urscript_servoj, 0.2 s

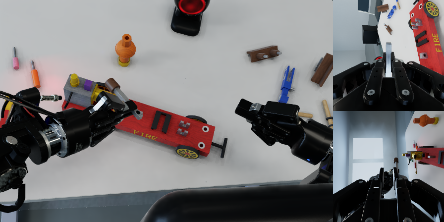R joints 41 -58 -7 118 145 9 -37, 293 -82 253, 53 84 -8, -4 -6 -100, 19. L joints -53 65 12 -113 22 -7 -23, 316 132 206, 48 -80 -37, -29 25 -92, 10. Camera 3 197 883, 41 -18 -89, -9 -98 16
servoj([0.7205, -1.0145, -0.1249, 2.0519, 2.5296, 0.1615, -0.6448]) # right
rq_move(199) # right
servoj([-0.9299, 1.1368, 0.2064, -1.9639, 0.3781, -0.1294, -0.3968]) # left
rq_move(225) # left

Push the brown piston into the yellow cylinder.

servoj([0.7188, -0.9334, -0.1132, 2.0471, 2.5828, 0.1329, -0.6241]) # right
rq_move(194) # right
servoj([-0.8832, 0.9776, 0.1785, -1.9390, 0.4022, -0.0306, -0.5014]) # left
rq_move(255) # left
